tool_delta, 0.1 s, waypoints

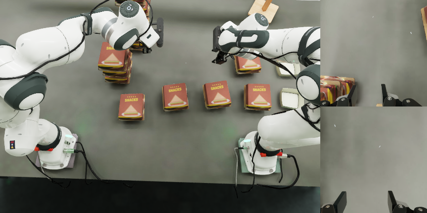R 288 1084 664, -34 94 9, 6 -8 99, 64. L -54 988 664, 16 96 21, -1 21 -98, 40. Camera 1242, 0 94 33, 100 0 0

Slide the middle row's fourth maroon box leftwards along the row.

R436516482498502499499 L543483549497500501501
